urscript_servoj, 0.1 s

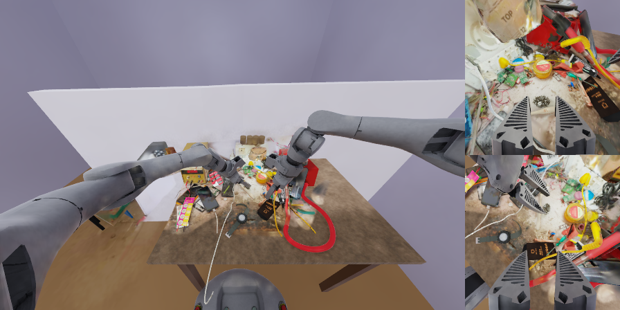R joints 34 -59 -91 -110 114 -71 -29, 481 -171 120, 15 14 -98, 67 -75 -1, 72. L joints -11 33 78 -82 -53 43 -17, 621 -53 53, 29 -54 -79, -88 -48 0, 66. Base. Camera 54 26 663, 82 0 -58, -1 -100 -2
servoj([0.5979, -1.0254, -1.5903, -1.9137, 1.9959, -1.2373, -0.5147]) # right
rq_move(101) # right
servoj([-0.1940, 0.5679, 1.3651, -1.4359, -0.9262, 0.7494, -0.2993]) # left
rq_move(114) # left
set_base([0.000, 0.000, 0.0000])

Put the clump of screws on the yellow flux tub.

rq_move(97) # right
servoj([-0.1894, 0.5552, 1.3689, -1.4128, -0.9177, 0.7358, -0.3041]) # left
rq_move(110) # left
